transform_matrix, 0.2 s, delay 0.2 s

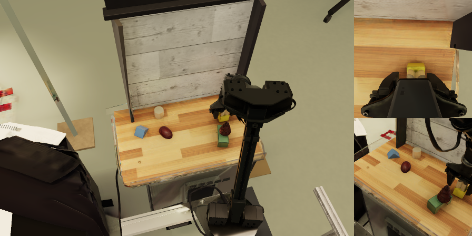R 314 -95 38, 13 2 -99, 3 -100 -2, 43. Camera -142 156 744, 55 -13 -83, -23 -97 0
matrix: 0.991 0.027 0.130 0.314 0.024 -0.999 0.023 -0.095 0.131 -0.019 -0.991 0.038; gripper: 0.043

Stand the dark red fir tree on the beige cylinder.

matrix: 0.965 0.081 0.251 0.295 0.078 -0.997 0.022 -0.091 0.252 -0.002 -0.968 0.105
